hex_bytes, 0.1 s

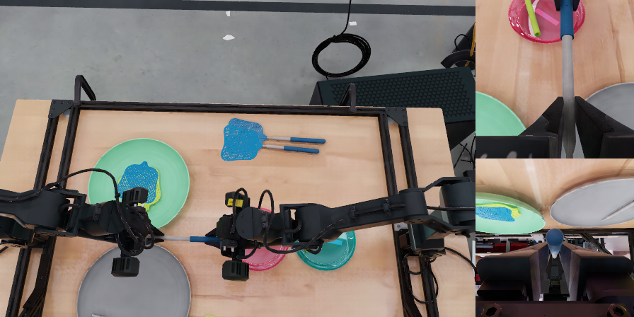R -52 887 169, -80 60 2, -3 -1 -100, 12. L -166 883 173, 67 74 -2, -3 0 -100, 9. Camera 1021, 1 93 37, 100 -1 0

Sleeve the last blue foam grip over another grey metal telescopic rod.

804801811800800800FFF80A801809800800800FFF
